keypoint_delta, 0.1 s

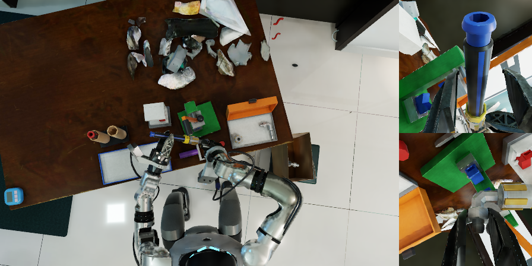R 25 1034 77, -29 81 51, -90 -41 13, 19. L -97 998 96, 39 -18 90, 35 -88 -33, 43. Camera 1189, 0 99 10, 100 0 0

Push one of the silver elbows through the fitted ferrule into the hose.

R499505500466485508502497503 L503496501505506501491509502
